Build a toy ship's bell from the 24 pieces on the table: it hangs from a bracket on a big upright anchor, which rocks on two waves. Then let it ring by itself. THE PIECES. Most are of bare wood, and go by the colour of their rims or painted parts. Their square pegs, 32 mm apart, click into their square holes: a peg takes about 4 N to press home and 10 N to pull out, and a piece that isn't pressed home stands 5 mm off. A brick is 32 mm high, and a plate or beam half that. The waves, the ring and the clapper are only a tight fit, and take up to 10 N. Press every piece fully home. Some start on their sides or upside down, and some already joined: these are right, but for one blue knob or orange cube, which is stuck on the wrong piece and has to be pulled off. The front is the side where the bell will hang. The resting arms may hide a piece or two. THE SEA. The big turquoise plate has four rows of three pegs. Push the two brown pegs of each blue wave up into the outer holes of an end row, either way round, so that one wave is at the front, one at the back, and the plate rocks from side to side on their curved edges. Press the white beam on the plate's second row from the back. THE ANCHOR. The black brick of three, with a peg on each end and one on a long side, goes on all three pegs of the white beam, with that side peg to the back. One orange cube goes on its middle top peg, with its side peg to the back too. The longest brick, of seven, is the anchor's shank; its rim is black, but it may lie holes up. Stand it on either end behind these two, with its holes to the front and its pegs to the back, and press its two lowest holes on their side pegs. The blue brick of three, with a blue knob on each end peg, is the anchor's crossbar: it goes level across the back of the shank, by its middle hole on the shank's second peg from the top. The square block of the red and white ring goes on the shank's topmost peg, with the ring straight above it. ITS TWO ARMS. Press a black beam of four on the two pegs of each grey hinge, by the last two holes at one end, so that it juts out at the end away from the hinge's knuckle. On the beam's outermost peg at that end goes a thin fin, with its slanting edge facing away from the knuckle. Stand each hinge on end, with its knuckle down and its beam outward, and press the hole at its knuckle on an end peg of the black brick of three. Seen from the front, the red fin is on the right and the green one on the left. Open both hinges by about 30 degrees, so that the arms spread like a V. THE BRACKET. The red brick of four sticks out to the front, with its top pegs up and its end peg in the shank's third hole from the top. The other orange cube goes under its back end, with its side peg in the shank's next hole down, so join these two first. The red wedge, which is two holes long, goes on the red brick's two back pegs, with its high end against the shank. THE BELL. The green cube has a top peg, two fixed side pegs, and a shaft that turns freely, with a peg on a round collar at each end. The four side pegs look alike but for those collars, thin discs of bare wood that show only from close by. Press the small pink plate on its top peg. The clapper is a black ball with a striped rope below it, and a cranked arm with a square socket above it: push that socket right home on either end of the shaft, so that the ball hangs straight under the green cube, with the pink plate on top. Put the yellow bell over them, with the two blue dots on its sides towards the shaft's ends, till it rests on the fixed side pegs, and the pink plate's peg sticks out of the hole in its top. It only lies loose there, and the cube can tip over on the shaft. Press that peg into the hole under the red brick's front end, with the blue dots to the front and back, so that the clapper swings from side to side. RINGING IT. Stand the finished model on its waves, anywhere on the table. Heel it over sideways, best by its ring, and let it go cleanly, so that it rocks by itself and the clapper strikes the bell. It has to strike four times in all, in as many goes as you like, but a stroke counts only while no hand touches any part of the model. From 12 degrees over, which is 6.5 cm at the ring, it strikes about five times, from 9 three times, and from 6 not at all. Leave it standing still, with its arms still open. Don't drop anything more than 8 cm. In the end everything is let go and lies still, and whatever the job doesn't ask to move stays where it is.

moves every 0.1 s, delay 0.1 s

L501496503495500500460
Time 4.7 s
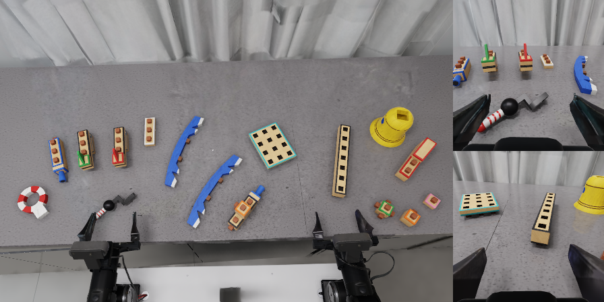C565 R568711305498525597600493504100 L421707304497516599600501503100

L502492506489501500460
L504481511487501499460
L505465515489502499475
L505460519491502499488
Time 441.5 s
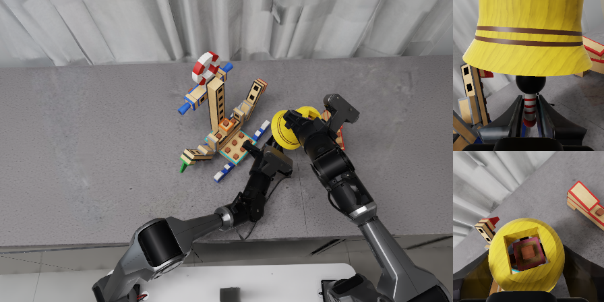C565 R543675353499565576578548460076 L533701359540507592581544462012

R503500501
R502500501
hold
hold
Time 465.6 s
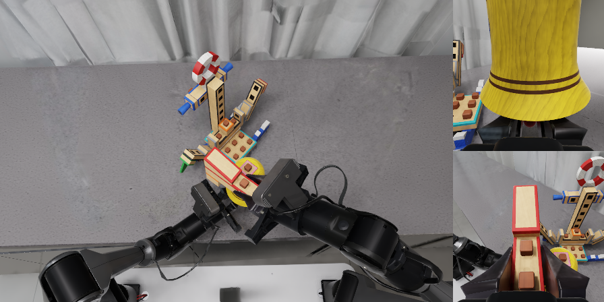C565 R503642299432551552562502579031 L510696317582502558558496419012

R493520506500501495490
R495516507500502496490
R497514507501502497490
R499514507501502497490
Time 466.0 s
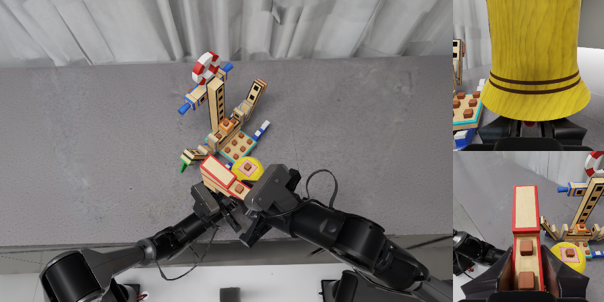C565 R501647299432553551561503579031 L510697318581502558558496419012

R499514507501502497490
R499514508501502496490
R499511508501503496490
R499509508501503497490
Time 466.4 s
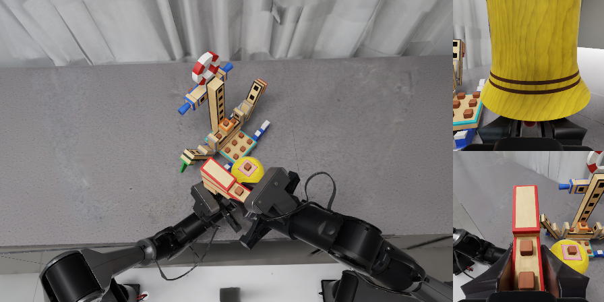C565 R501649298432553551561503579031 L510697318581502558558496419012

R499507508501503497490
R499506508501502497490
R499506507501502496490
R499506508502502496490
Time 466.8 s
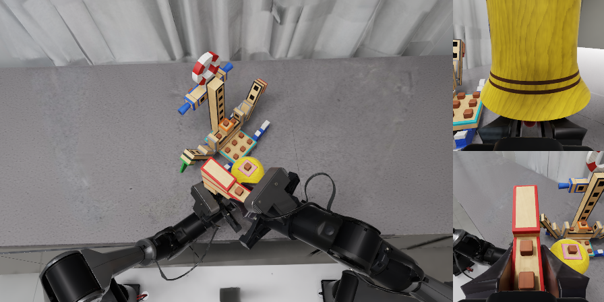C565 R501650299432553551561503579031 L510697318581502558558496419012

R499506507501502496490
R498506505500501497490
R498505502
R500503501
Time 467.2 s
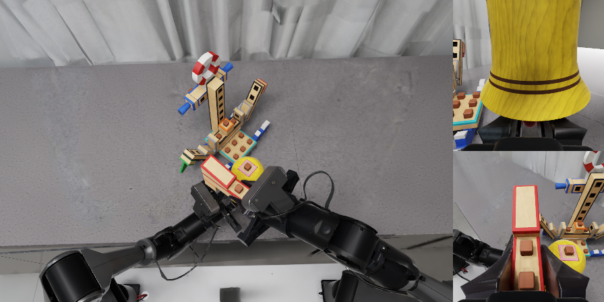C565 R501650300434553553562500578031 L510697318581502558558496419012

hold
hold
hold
hold
hold
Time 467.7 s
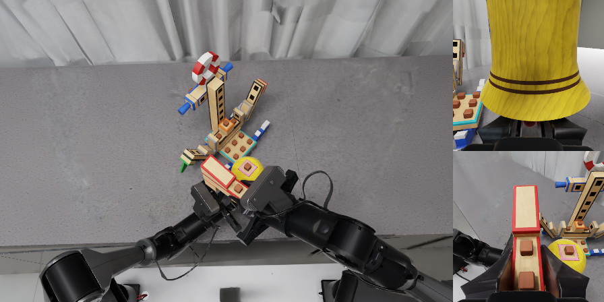C565 R501651301434554553563500578031 L510697318581502558558496419012

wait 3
R499500507
R499500514499501500490
R498500526499501501490
R496498535498501502490
R495497538499500503490
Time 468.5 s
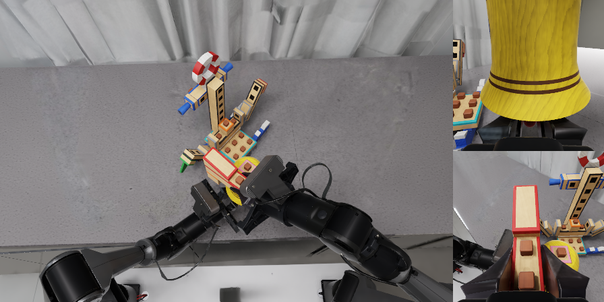C565 R502653307437556553565501576031 L510697318581502558558496419012

R494496534499500503490
R495495526499499504490
R496494520499499504490
R496494515500499505490
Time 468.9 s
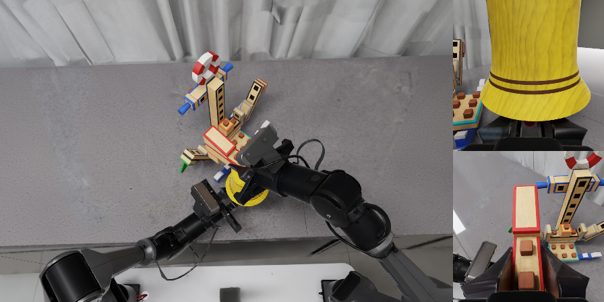C565 R501655319438558553566502575031 L510697318581502558558496419012

R496494511500499505490
R496493506500499505490
R496493503500499505490
R496494501500499505490
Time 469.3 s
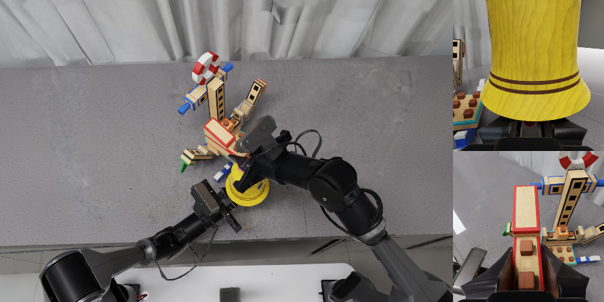C565 R501656324438559552566503575031 L510697318581502558558496419012

R496495501500500505490
R496495500500500504490
R496498498500499504490
R497500496500499504490
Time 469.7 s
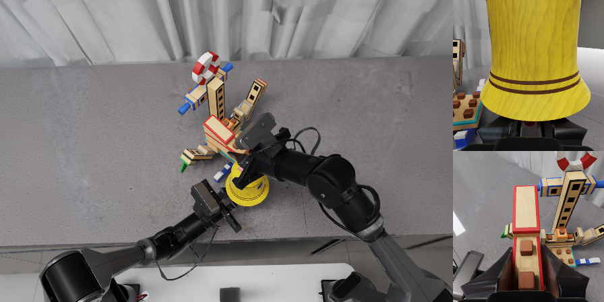C565 R500656326438558553566503575031 L510697318581502558558496419012

R497499495500499504490
R497495495500499504490
R498492494500499505490
R498491494500499505490
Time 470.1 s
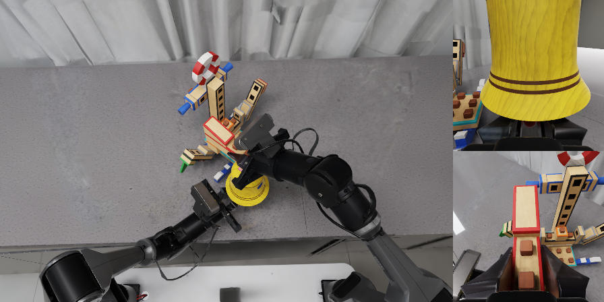C565 R500659327438559552566503575031 L510697318581502558558496419012

R498491494500499505490
R498491493500500505490
R498492494500500504490
R499494495
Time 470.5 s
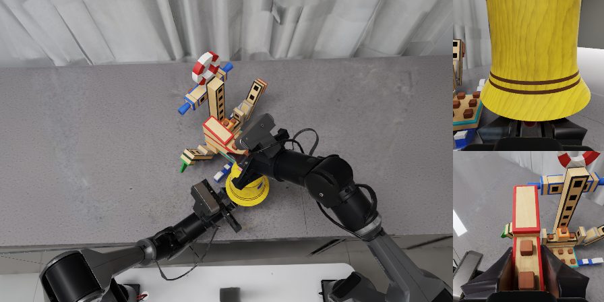C565 R500658326437558552566504575031 L510697318581502558558496419012

R499496496
R499498497
hold
hold
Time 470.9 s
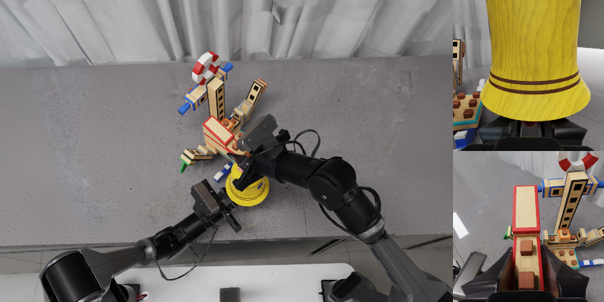C565 R500656325436556552566505575031 L510697318581502558558496419012

hold
hold
hold
R500504501
R501507500
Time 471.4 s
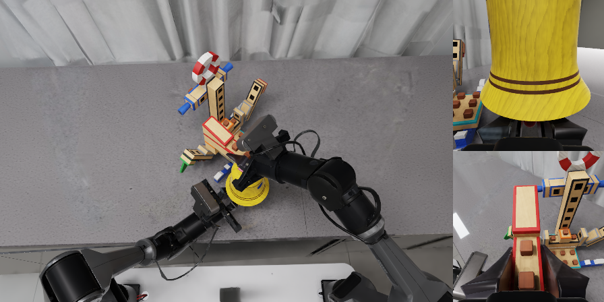C565 R500657325436556552566506575031 L510697318581502558558496419012

R501506500
R501503500
R501501500
R501501500
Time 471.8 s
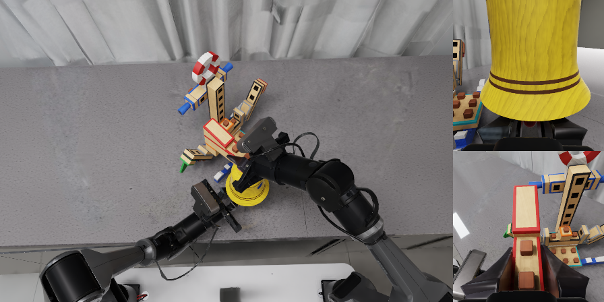C565 R500659325436557552566506575031 L510697318581502558558496419012

hold
hold
hold
hold
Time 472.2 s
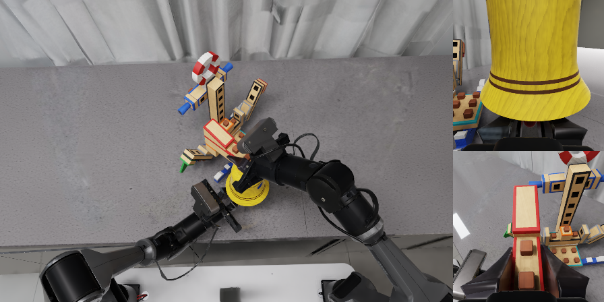C565 R500659325436556552566507575031 L510697318581502558558496419012

R500500501
R500501501
R500502501
R501505500 L500499500
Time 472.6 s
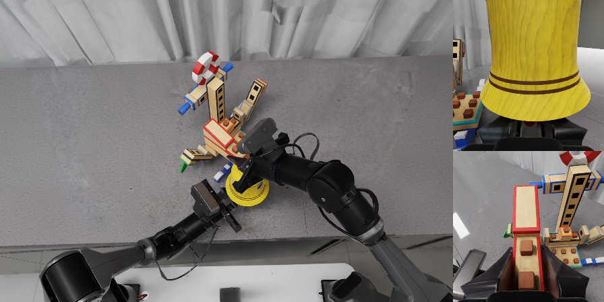C565 R500659325436556552566506575031 L510697318581502558558496419012

R501507500 L500498500
R500507500 L500498500
R500504500
hold
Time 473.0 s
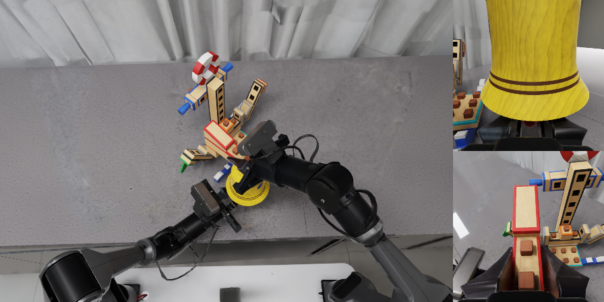C565 R500660325436556552566506575031 L510697318581502558558496419012

L500498500
hold
R500502500
R500502500
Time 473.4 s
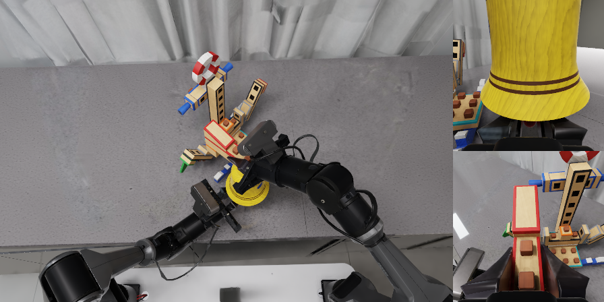C565 R500660325435556552566506575031 L510697318581502558558496419012

R500502500
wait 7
R500507499499499497490 L500492501502500497490
R501512498499498496490 L500485501503500495490
R501522496497498494490 L499473501505500492490
R502531495494498492490 L499461500508499488490
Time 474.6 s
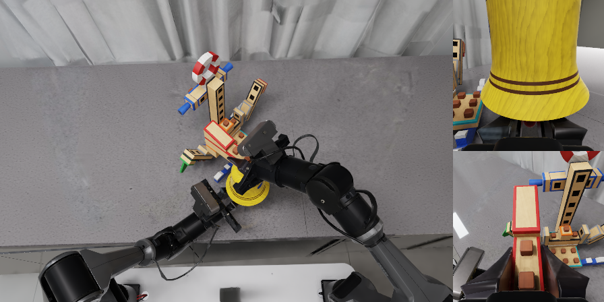C565 R500661325436556552565505576031 L510697318581503558558496419012

R502532495493498491490 L498457500509499487490
R502533494492498491490 L498454501509499486490
R503533496492499491490 L497455502509499486490
R504532498492501491490 L497455501509499486490
R503532496492499491490 L498455501509499486490
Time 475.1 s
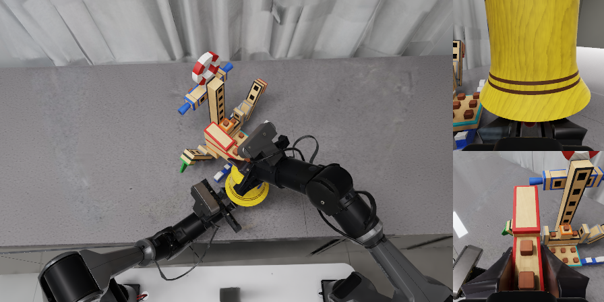C565 R500662325436556552565504576031 L510696318581502558558496419012

R502532494492497491490 L498455501509499486490
R501531492492495492490 L498455501509499486490
R501531490492494492490 L497455501509499486490
R502532493492497491490 L497457501508499486490
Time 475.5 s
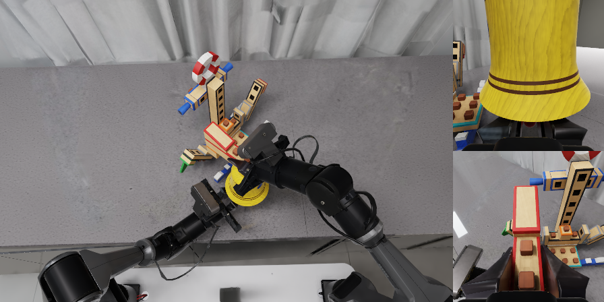C565 R500661324435555552565504576031 L510696318581502558558497419012

R503535496491499491490 L498460500507500486490
R502531498492500492490 L499473500505500490490
R500526498493500493490 L499483499503500492490
R500524498493500494490 L500491498502501495490
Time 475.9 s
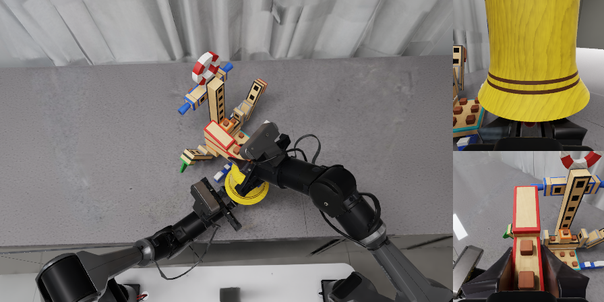C565 R500659324434553554564503576031 L510694318581501559559498419012

R500525498493499494490 L499492498502501495490
R499523498494499495490 L499497498501501497490
R500521499494499495490 L500502497500501498490
R500519499495500495490 L500506497499501500490
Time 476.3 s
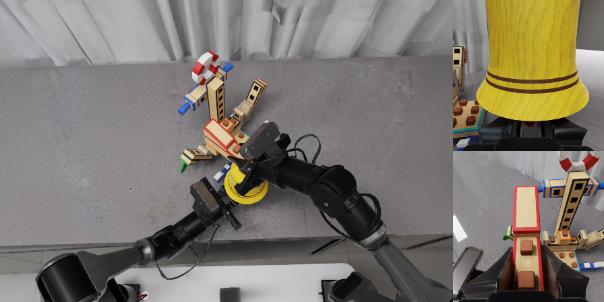C565 R500658324434552554565503576031 L510693318581500559559497419012

R500519499495500495490 L501509497
R500517500496500495490 L500513497498501502490
R499516500496499496490 L500516497497501503490
R499515500496499496490 L500520497497501505490
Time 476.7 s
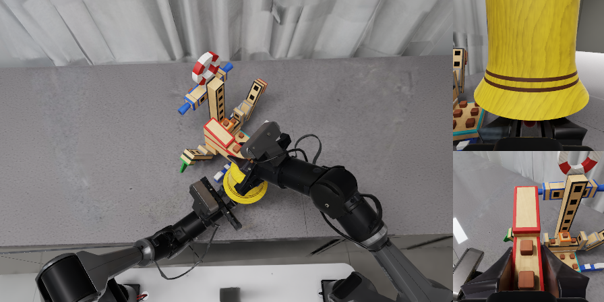C565 R500657324433551555565504576031 L510693318581499559559496419012

R499516500496499496490 L500521498497501505490
R500516501496500496490 L500521498497501505490
R500516501496500496490 L500521498497501505490
R500517501496500496490 L500521497497501505490
R500517501496499495490 L500521497497501505490
R500517501496499495490 L500520497497501505490
R500516501496500496490 L499519497497501505490
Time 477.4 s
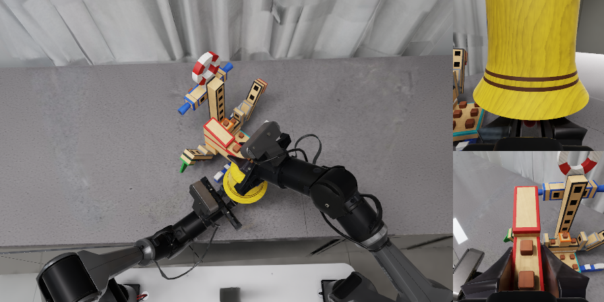C565 R500657324433551555565504576031 L510693318581498559559496419012

R500513500497500496490 L500517498497501505490
R500509500498500497490 L500513498497500504490
R500504500 L500508499498500503490
L499506500
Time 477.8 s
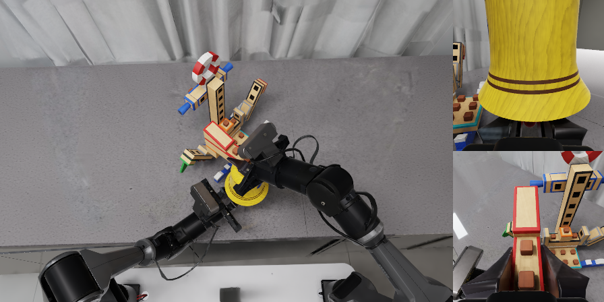C565 R500661325435555553565504576031 L510696318581501558558496419012

L499505500
L499504500
L499504500
L499503500
R500498499 L499503500
R500498499 L499503500
R500498499 L499502500
R499497499 L499502501
R500498499 L500502501
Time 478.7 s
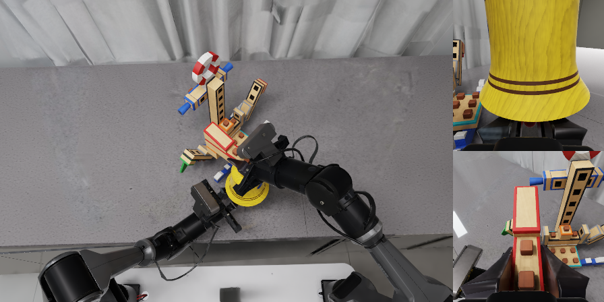C565 R500662325436556553565504576031 L510696317581502558558495419012

R500498500
R500498500
R500498500
R500498500
R500498500
hold
R500495500501500502490 L500505500499500501490
R500493501 L500508500498500502490
R500491501502500502490 L500511499498500503490
R500490501503500503490 L500513499497500504490
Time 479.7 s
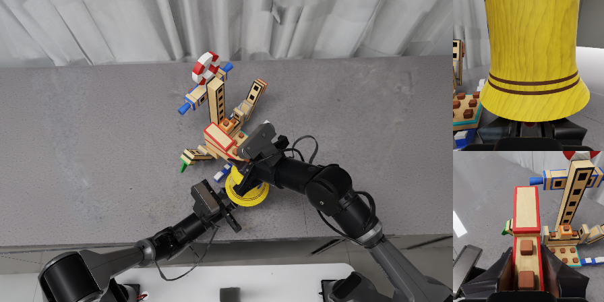C565 R500662324436556552565504576031 L510696317581503558558496419012

R499488501504500503490 L499515499497500505490
R499486502504501504490 L499518499496500505490
R499484502504501504490 L499519498496501505490
R499484502504501504490 L499519498496501505490
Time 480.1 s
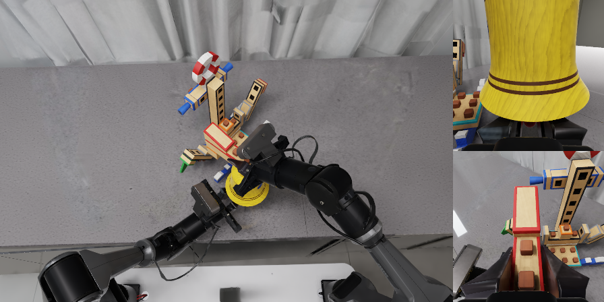C565 R500662324436556552565503576031 L510697317581503558558496419012

R499484502504501504490 L499518498496501505490
R499485502504501504490 L500518497496501505490
R499485502504501504490 L500518497496501505490
R499485502504501504490 L500518497496501505490
R499486502504501504490 L500518497496501505490
R499487501504500504490 L500517497496501505490
R499487501503500504490 L500517498497501505490
R500488501503500503490 L500516498497501505490
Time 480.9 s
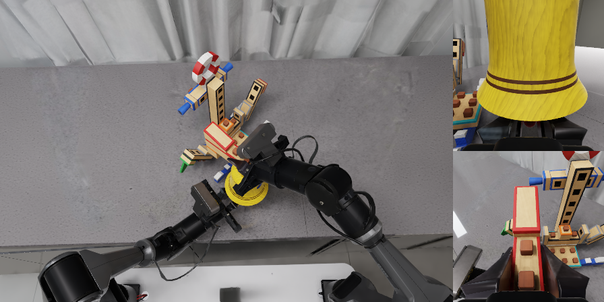C565 R500662325436556553565503576031 L510697317581503558558495419012

R500490501503500503490 L500515498497500505490
R500490501502500503490 L500515498498500505490
R500491501502500502490 L499514499498500505490
R500491500502501502490 L500513498498500505490
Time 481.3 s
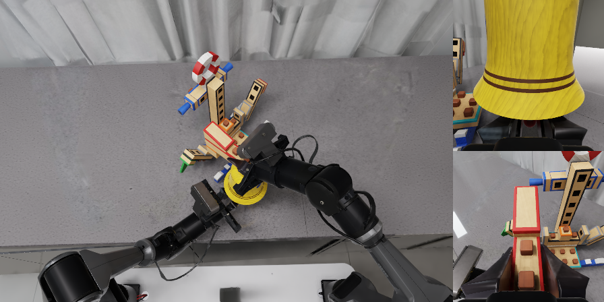C565 R500661325435555553565503576031 L510697318581503558558495419012

R500492500502501502490 L500514499498500505490
R500495500501500501490 L500510499499500503490
R500498500 L500506499
R500500500500500500490 L500504499500500501490
R501503499500500499490 L500501500
R501505499499500498490 L500499500501500500490
R501507499 L500496500502500499490
R501507499 L500496501
R501507499 L500497501
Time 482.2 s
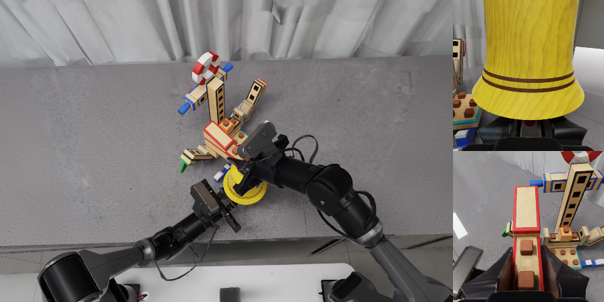C565 R500661325435554553565504576031 L510696318581503558559495419012

R501508499498500497490 L500497501
R501508499498500497490 L501497500
R501508499498500498490 L501497500
R501507499498500498490 L500497500
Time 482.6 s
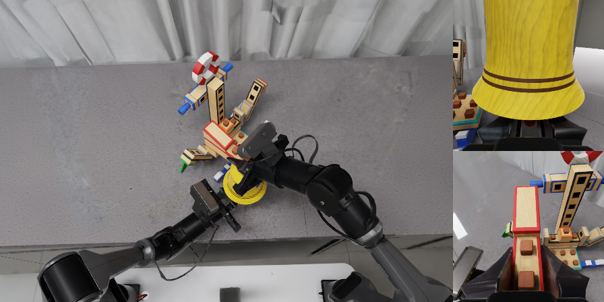C565 R500661325435554553565504576031 L510696318581503559559495419012

R501507499 L501497500
R501507499 L501498500
R501507499 L501498500
R501506499 L501498500
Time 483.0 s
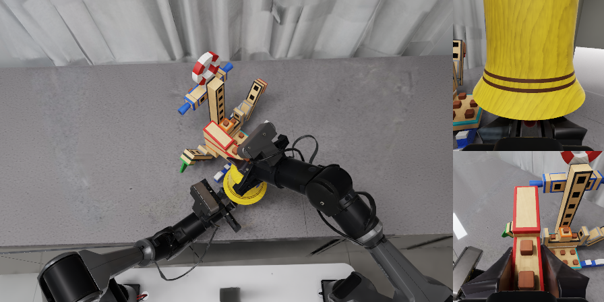C565 R500661325435555553565504576031 L510696318581503559559496419012

R501506499 L501497500
R500505499 L500497500
R500504499 L500497500
R500504499 L500497500
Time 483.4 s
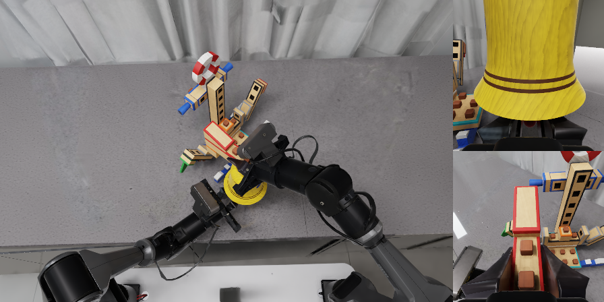C565 R500661325436555553565504576031 L510697318581503558559496419012

R500504499 L500497500
R500503499 L500497500
R500503499 L500497500
R500502500 L500497500
L500497500
L500497500
L500497500
L500498501
L500498501
L500498501
L500498501
L500498501
L500498500500500499521
L500498500500500499521
L500498501500500499516
L500499500
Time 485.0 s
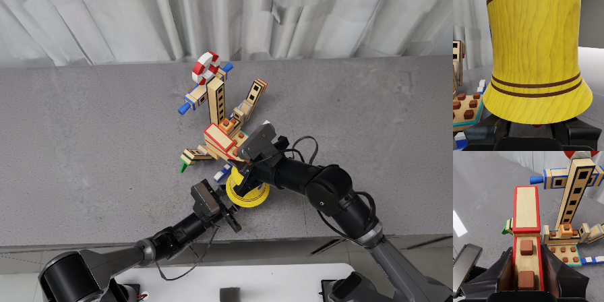C565 R500662324436556552565504576031 L510696318581502558558496419031

hold
hold
hold
L489500493
L478500486
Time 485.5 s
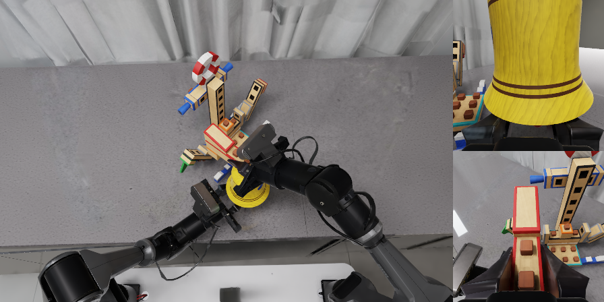C565 R500662324436556552565504576031 L510696317581502558558496419032

L472500481
L473500481
L479501486501499502500
L483502491500499503500
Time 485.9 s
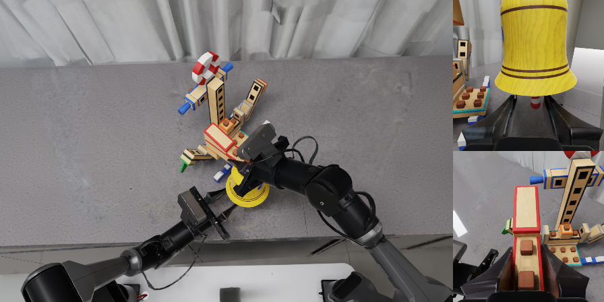C565 R500662324436556552565504576031 L502696312581502559559495419032

L485507500499496507534
L484513508496492511534
R505498500 L482520512493490516521
R511496501 L480523512489488518500
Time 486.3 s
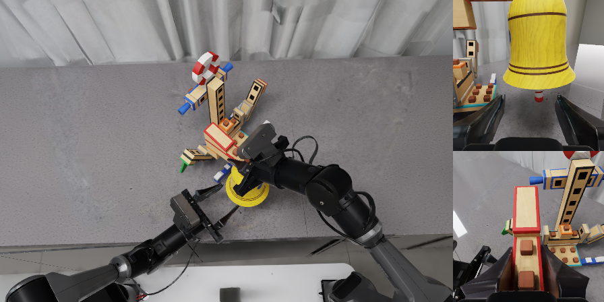C565 R500662325436556553565504576031 L497696312578507562562498422064

R515495500 L483523503486492518500
R517494497 L485523494483496518500
R517491492501500500490 L488518487481499515500
R517489488502501501490 L489514483480501512500
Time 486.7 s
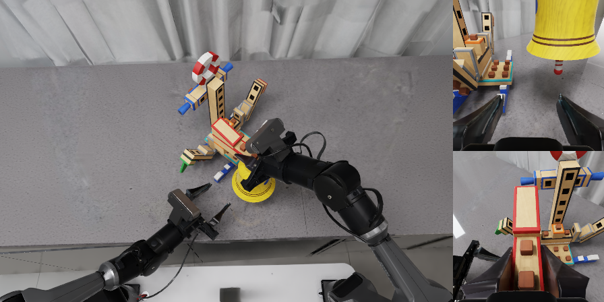C565 R505661327437556554566503575031 L491701313568529567570498429066

R517489484503503503490 L487497490481500505500
R518491482503504503490 L484484499482497499500
R513496486501503502490 L487486502487497498500
R513497490501504502490 L491482500489499496500
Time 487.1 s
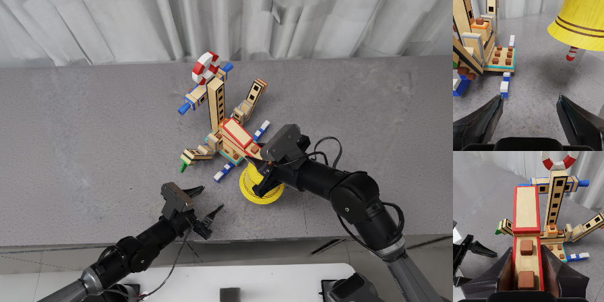C565 R510656323437551558568501573031 L486697312566541563573487433066

R513497491502505503490 L492477497489500494500
R514498490502506503490 L493471496490501492500
R509499494501505502490 L496467493493504491500
R504502497 L500466489494506491500
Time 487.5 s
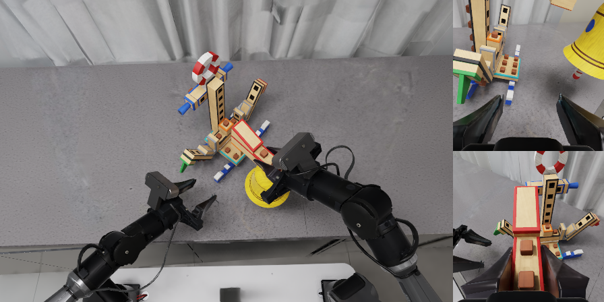C565 R514654320438547563572501570031 L482686313567539563574474437066

R501504500 L502466486495508491500
R500505500 L505465489496508491500
R500505500 L507465494498508492500
R500505500 L509470496498508493500
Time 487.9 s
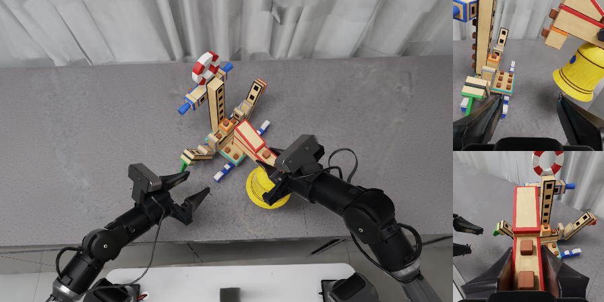C565 R515653320439547564573501569031 L480672314572531563570467436066

R500504500 L510473505497506494500
R500501500 L512477513496505495500
L513480519495504495500
L512482523495504495500
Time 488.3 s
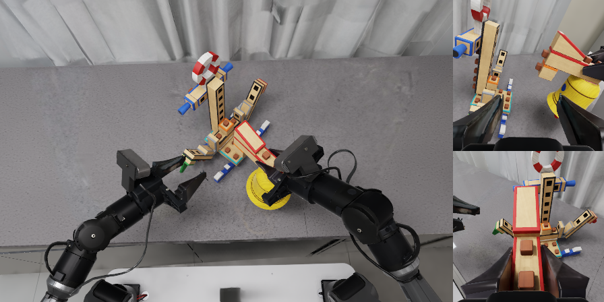C565 R515655320439547564573502568031 L479659319573523565568465436066

L511482524496504495500
L510481525496504495500
L509481525497504495500
L508481526497504495500
